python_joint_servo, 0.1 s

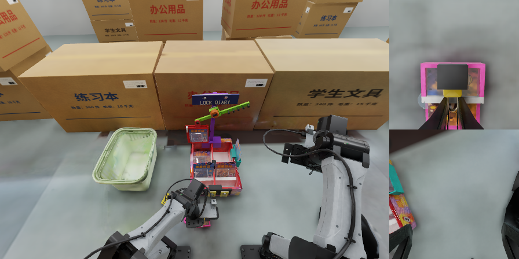R joints -24 75 95 -83 -1 -2, 250 -309 296, 42 -17 -89, -37 -93 0, 97. L joints -33 65 30 -43 15 52, 134 59 31, 1 -33 -95, -100 -5 0, 12. Camera -71 69 822, 68 1 -73, -1 -100 -2
right.servo_j([-0.415, 1.313, 1.656, -1.441, -0.013, -0.033])
right.gripper.move(0.097)
left.servo_j([-0.580, 1.139, 0.516, -0.753, 0.268, 0.912])
left.gripper.move(0.012)

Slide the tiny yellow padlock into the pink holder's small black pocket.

right.gripper.move(0.098)
left.servo_j([-0.578, 1.138, 0.523, -0.753, 0.273, 0.914])
